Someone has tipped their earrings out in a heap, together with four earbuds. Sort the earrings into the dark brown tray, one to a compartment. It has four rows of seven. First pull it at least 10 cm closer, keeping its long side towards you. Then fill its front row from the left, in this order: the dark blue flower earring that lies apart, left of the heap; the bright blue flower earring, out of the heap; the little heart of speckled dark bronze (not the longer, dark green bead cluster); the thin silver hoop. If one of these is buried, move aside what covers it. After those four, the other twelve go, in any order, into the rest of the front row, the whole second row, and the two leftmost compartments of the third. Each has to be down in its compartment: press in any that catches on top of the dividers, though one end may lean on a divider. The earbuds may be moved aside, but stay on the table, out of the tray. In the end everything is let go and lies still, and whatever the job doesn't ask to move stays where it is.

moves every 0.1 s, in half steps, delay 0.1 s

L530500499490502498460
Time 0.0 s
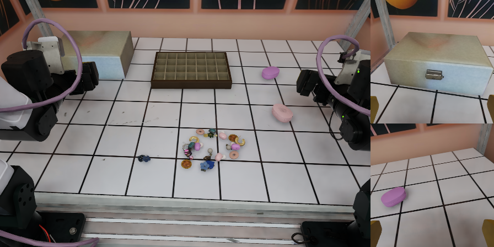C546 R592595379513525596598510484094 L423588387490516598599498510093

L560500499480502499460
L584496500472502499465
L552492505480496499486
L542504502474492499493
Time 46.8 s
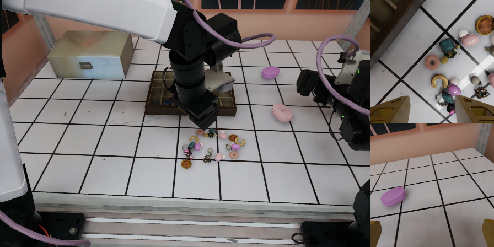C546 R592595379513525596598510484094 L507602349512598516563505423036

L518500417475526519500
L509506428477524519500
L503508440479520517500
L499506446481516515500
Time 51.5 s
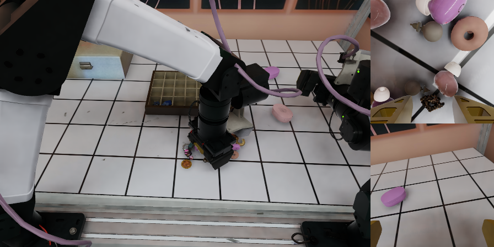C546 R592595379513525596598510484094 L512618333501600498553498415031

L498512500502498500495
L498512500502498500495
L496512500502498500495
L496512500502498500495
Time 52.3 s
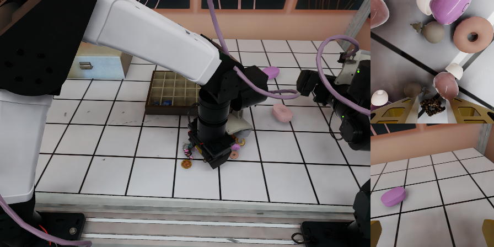C546 R592595379513525596598510484094 L512619333501600499554499416019

L496504498500500502495
L496504500500500502495
L496504500500500502495
L496504500500500502495
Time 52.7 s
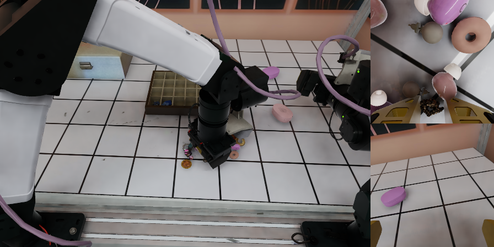C546 R592595379513525596598510484094 L513619333501600499554499416016

L496482500500500502509
L496460500
L498428502
L498396500
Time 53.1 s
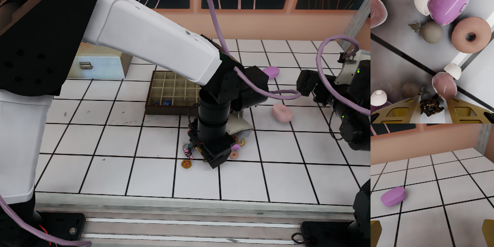C546 R592595379513525596598510484094 L512619332500600499554499416016

L489394529
L477404555
L459418572
L454424588
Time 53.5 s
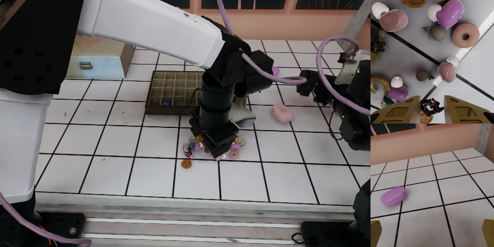C546 R592595379513525596598510484094 L512611336499600498555499416016

L456426588502506496500
L464432578502510496500
L464446576502512498500
L462456578500512500500
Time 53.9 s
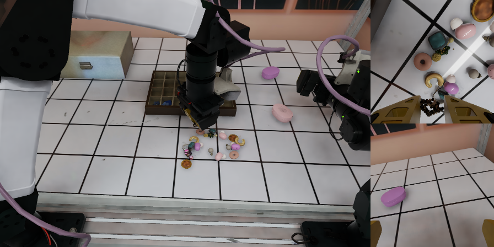C546 R592595379513525596598510484094 L506606350501600499556499417016

L462468576498510502500
L458476578498510502500
L456478576498510502500
L459476572498510502500
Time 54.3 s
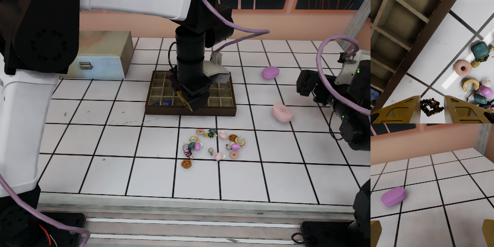C546 R592595379513525596598510484094 L501604364501600500555499417016

L472474549498510502500
L476486535498510502500
L477494525496510502500
L479500527498508502500
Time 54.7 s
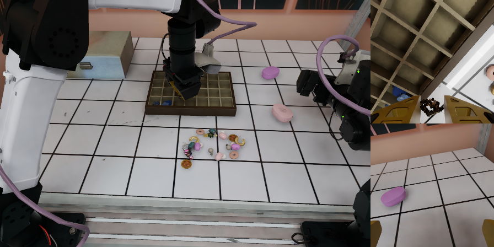C546 R592595379513525596598510484094 L498605372501600500554500416016

L481498531
L483492531
L489486531
L493482526504504496500
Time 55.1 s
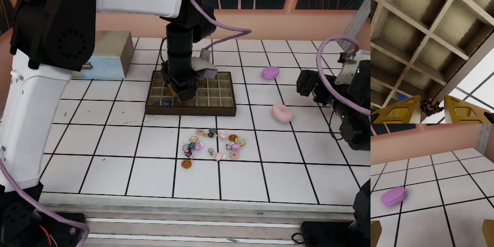C546 R592595379513525596598510484094 L495608375499600498552499415016

L495486522504504496500
L497490520504504496500
L499496518504502496500
L499498518
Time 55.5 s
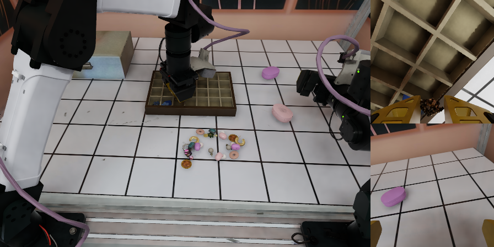C546 R592595379513525596598510484094 L495609376499600498551499414016

L497496516
L497494514
L495494512
L494494510
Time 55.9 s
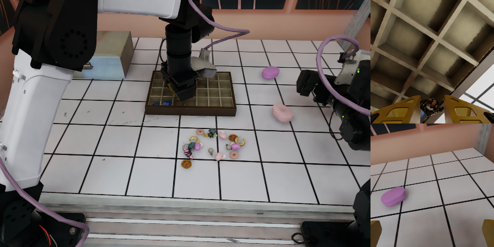C546 R592595379513525596598510484094 L495609376500600499551499414016

L495492512
L494492510
L498492508
L502492504
L504492502
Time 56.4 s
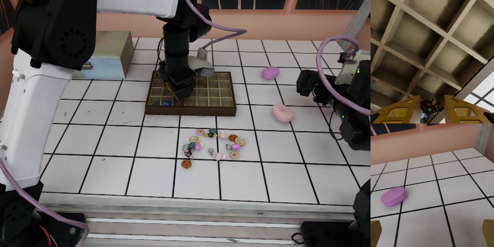C546 R592595379513525596598510484094 L494610378500600499551499414016

L504492502
L504492502
L504492502
L504492502
L504492502
L502494500
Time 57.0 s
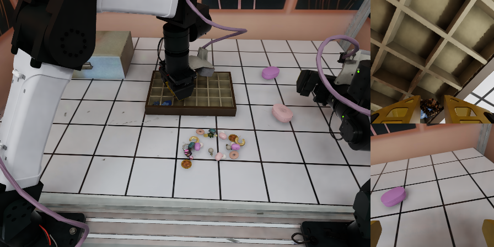C546 R592595379513525596598510484094 L494609378500600499551499414016

L502496498
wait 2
L504502496
L508508494500502500500
L506514494
L504518496
L504518496498500500514
L502518494498500502508
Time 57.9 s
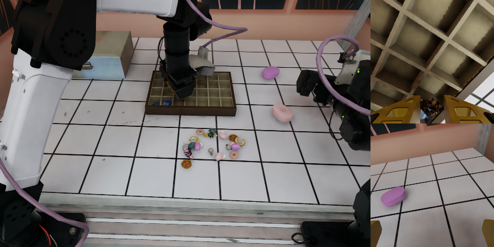C546 R592595379513525596598510484094 L495609378501600500551500414019

L500518492
L500516492
L500488492
L500458492
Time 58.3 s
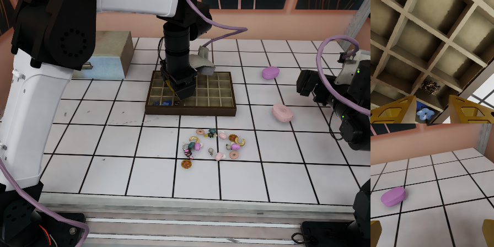C546 R592595379513525596598510484094 L495609379501600500551500414024

L506444466498504502512
L509438439496506502512
L504450422494506504507
L502458408494504504500
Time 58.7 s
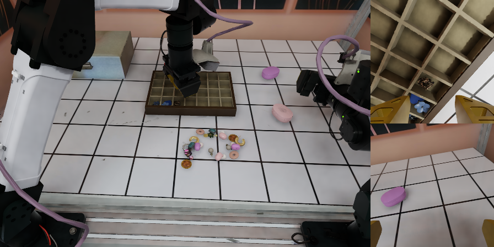C546 R592595379513525596598510484094 L498603375501600501548500412036

L499468402
L501480396496500504500
L507484398
L513486403500500498500
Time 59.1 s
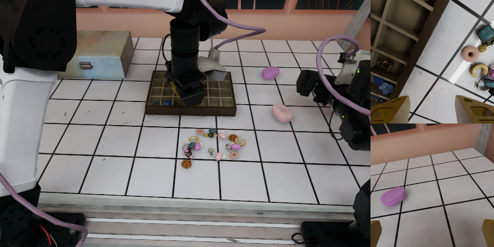C546 R592595379513525596598510484094 L499601361499600498545499411036

L516484417
L513484445504496494500
L512496459506496494500
L508508468504496496500
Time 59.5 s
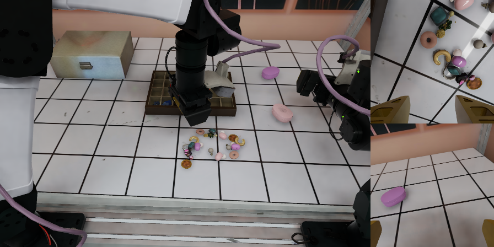C546 R592595379513525596598510484094 L501601349498600497542499409036

L504516466
L507512470504498496500
L507506476506498494500
L507498482506498494500
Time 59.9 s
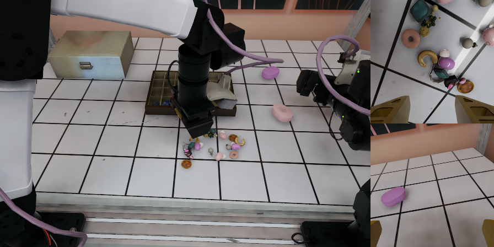C546 R592595379513525596598510484094 L502605343497600497542498409036

L507494486506498494500
L506498490506496494500
L500502492504496496500
L498506496504496496500
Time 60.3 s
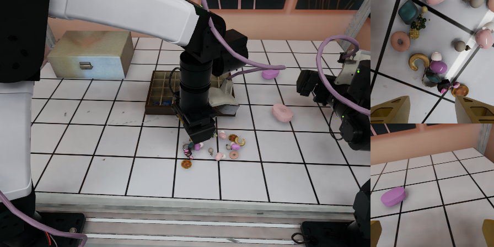C546 R592595379513525596598510484094 L503607342498600498542499409036

L500500498504498496500
L500496498504498496500
L500492498
L498492496
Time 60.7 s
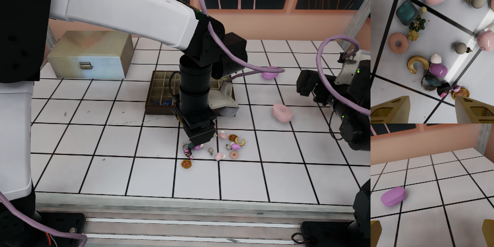C546 R592595379513525596598510484094 L503608342499600498542499409036

L496492496
L496492494
L498492496
L500492498
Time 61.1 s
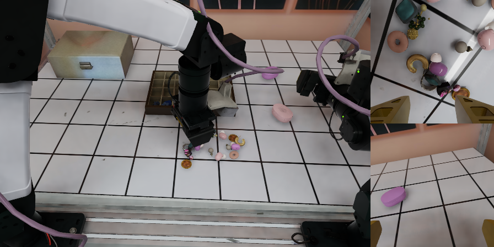C546 R592595379513525596598510484094 L502608341499600498542499409036

L502494500
hold
hold
hold
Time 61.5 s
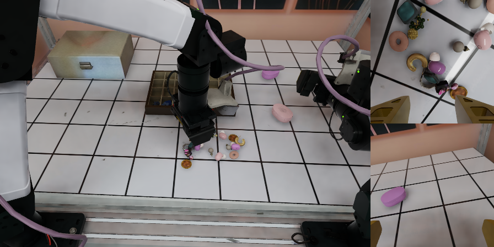C546 R592595379513525596598510484094 L503607341500600499543499410036

L498516502500504500495
L498530502500506502495
L498528502500506502495
L502530504500506500500
L502534504500506500500
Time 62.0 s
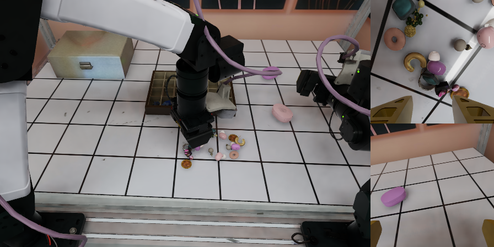C546 R592595379513525596598510484094 L502609341500600499543499410030

L502534504498506502500
L500528504498506502500
L500522504498506502500
L498522502498504504500
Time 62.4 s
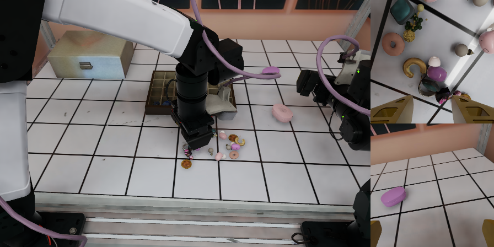C546 R592595379513525596598510484094 L503611341502600500542499409030

L496522500496504506500
L496528500496504506500
L496534500496504506500
L496538500496504504500
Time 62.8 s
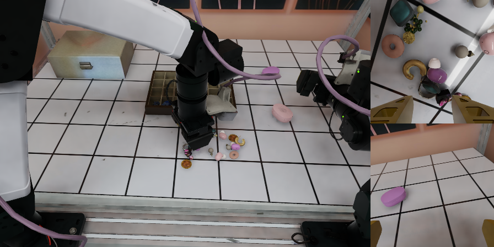C546 R592595379513525596598510484094 L503611341502600500541499409030

L496536500496502504500
L496534500
L498534502
L496530502
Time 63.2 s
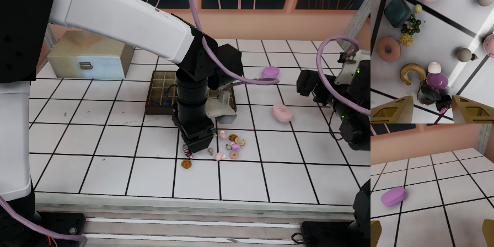C546 R592595379513525596598510484094 L503614341502600500541499409030

L496528500498502506500
L496524500498502506500
L494522500496502506500
L494522498496502506500
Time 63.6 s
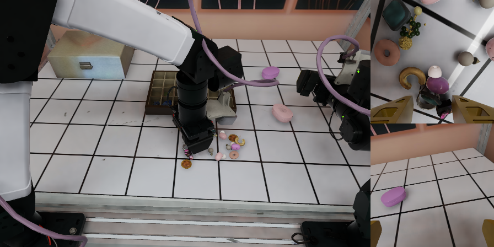C546 R592595379513525596598510484094 L503615341502600500541499409030

L494522498496502506500
L494516500
L498508500
hold
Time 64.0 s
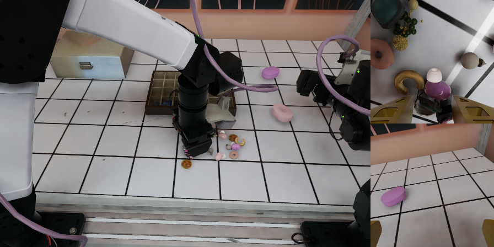C546 R592595379513525596598510484094 L503617341500600499541499409030

hold
L500500502500500500495
L500500502500500498495
L500500502500500498495
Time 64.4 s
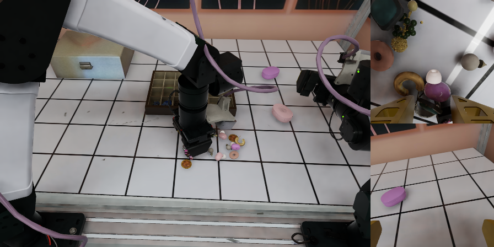C546 R592595379513525596598510484094 L503617341500600499540499408027

L500500500500500500495
L500500498500500500495
L498500500500500500495
L498500500500500500495
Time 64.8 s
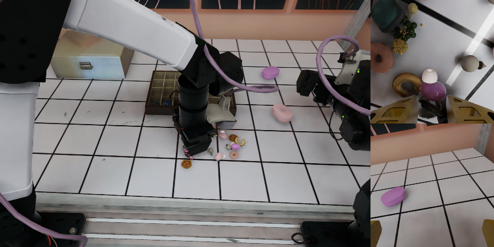C546 R592595379513525596598510484094 L503618341500600499540499408020

L498500500500500500495
L500500498500500500495
L500500498500500500509
L498482498
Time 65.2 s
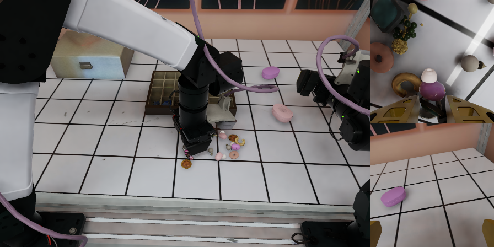C546 R592595379513525596598510484094 L503618341500600499540499408019

L498462500
L498430500
L498396498
L500402500
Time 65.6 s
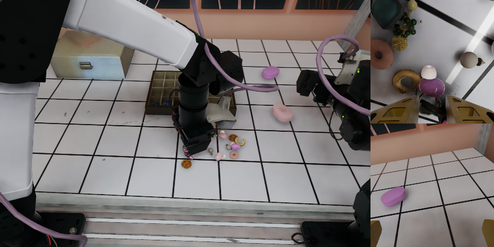C546 R592595379513525596598510484094 L503616341499600498540499408019

L496422498
L490448492
L490464492
L494466496
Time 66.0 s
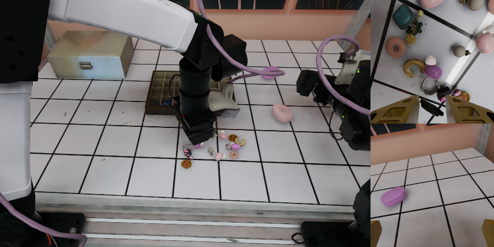C546 R592595379513525596598510484094 L503609341500600499540499408019

L498468498
L502472500
L502484500
hold
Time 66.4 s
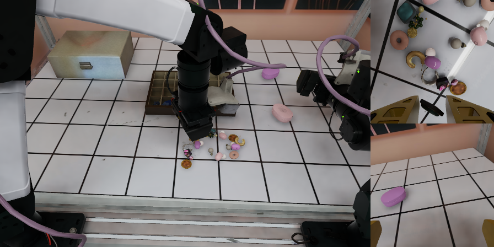C546 R592595379513525596598510484094 L503604341501600499540499408019

L498504500
L500504500
L500504500
L500504500
L500504500
L500504500
L500504500
L500504500
L500504500
L479506521
L458508544
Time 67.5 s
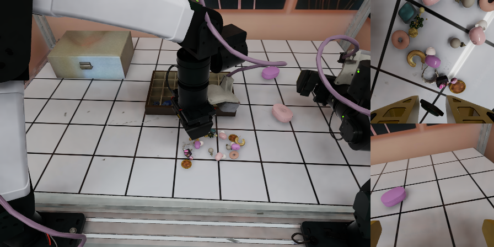C546 R592595379513525596598510484094 L503604341500600499540499408019

L462508540
L454518546
L458524544
L468550536
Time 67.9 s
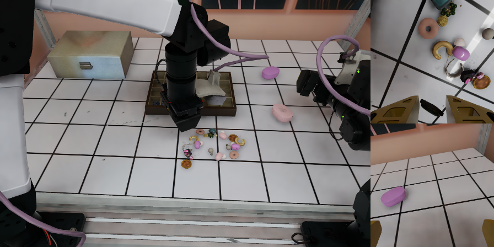C546 R592595379513525596598510484094 L496606348498600498542499409019

L481570529504504496500
L499568518504504496500
L509562514504504496500
L513554513504504496500
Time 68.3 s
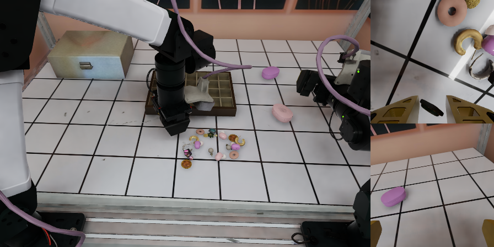C546 R592595379513525596598510484094 L491612350498600498542498409019

L508552508
L504542506502502500514
L504534504500502500508
L504528504
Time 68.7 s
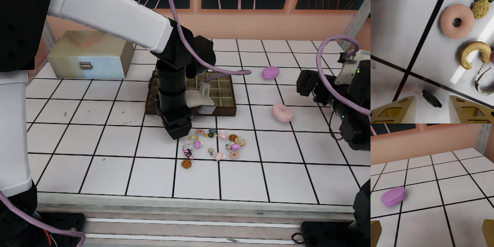C546 R592595379513525596598510484094 L492616351500600499541499409027

L502528502
L500498500
L500468500
L502446500500490502513
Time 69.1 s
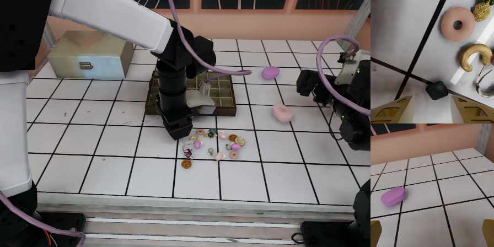C546 R592595379513525596598510484094 L492616352500600499541499409028

L502428500500478502513
L507426484500466500507
L510428467498458500500
L520442451498456500500
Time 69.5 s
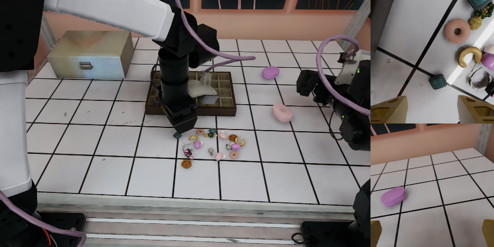C546 R592595379513525596598510484094 L494609352501600499549499413040

L528458449498458500500
L522470457498464500500
L516482467500466500500
L513488475500468498500
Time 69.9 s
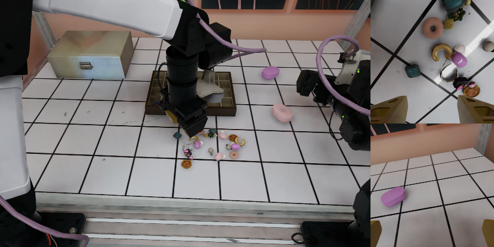C546 R592595379513525596598510484094 L498606345500600498562499422040

L513492479502472498500
L511496481500474498500
L509498484500480498500
L505504488500486498500
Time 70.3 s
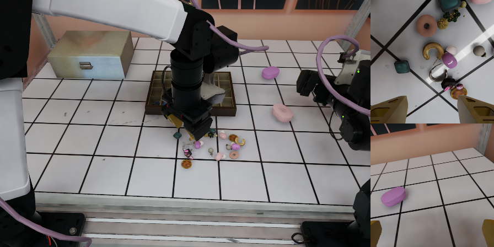C546 R592595379513525596598510484094 L500606342500600498571499430040

L504510492500490498500
L504514494502494498500
L506512496
L508508496
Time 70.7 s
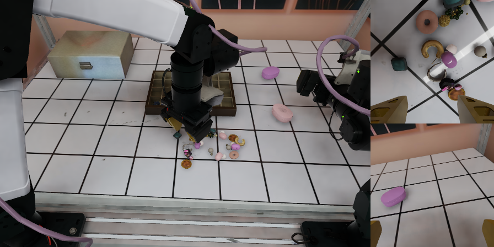C546 R592595379513525596598510484094 L499607341499600498574499433040

L508504498
L508502498
L506502498
L506502498
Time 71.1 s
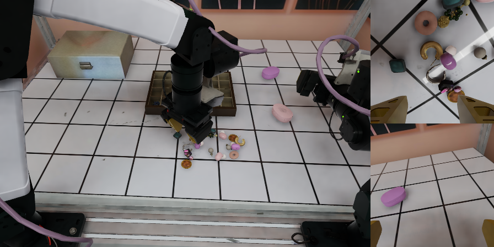C546 R592595379513525596598510484094 L500608341500600498574499433040

L504500498
hold
hold
hold
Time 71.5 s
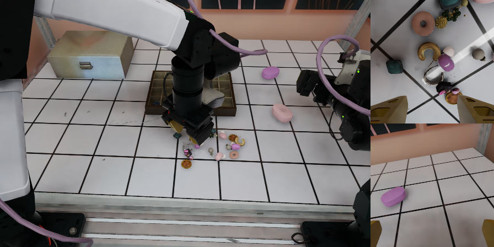C546 R592595379513525596598510484094 L500608341500600499575499434040

hold
hold
hold
hold
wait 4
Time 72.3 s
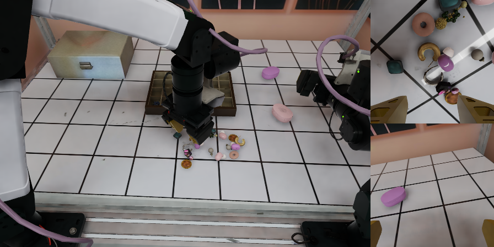C546 R592595379513525596598510484094 L500608341501600499575499434040

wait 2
L500514498498498500495
L502528498498496500495
L502540498498496500495
L506542502498496500495
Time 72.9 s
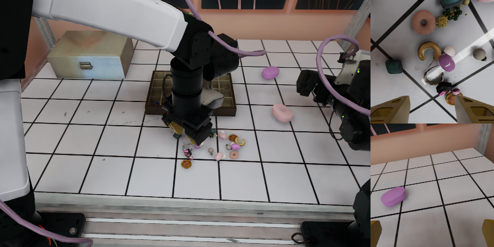C546 R592595379513525596598510484094 L500609341501600499575499434035

L506536502
L508530502
L504528500
L502526498
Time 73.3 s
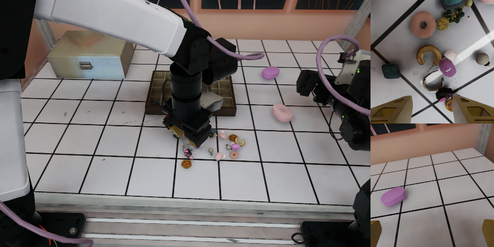C546 R592595379513525596598510484094 L500611341502600500576498435031

L500526498
L500534498
L500540498496500504500
L498542496
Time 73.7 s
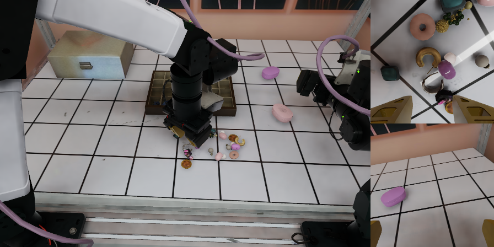C546 R592595379513525596598510484094 L501612341502600500576498435031

L500538498
L502536500
L502534500
L500534498
